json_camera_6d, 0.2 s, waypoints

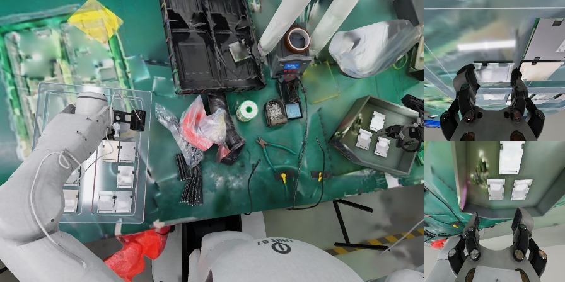R 627 -16 937, -15 8 98, 94 33 12, 75. L -350 -51 920, -15 8 99, -4 100 -9, 71. Camera 970, 15 -8 -99
{"right": {"position": [0.627, -0.016, 0.937], "rotation": [0.311, -0.942, 0.128, 0.938, 0.325, 0.118], "gripper": 0.075}, "left": {"position": [-0.350, -0.051, 0.920], "rotation": [0.988, 0.053, 0.146, -0.041, 0.995, -0.087], "gripper": 0.071}}

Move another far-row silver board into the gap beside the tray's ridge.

{"right": {"position": [0.627, -0.016, 0.937], "rotation": [0.311, -0.942, 0.127, 0.938, 0.326, 0.118], "gripper": 0.076}, "left": {"position": [-0.347, -0.050, 0.903], "rotation": [0.987, 0.058, 0.151, -0.045, 0.995, -0.088], "gripper": 0.057}}
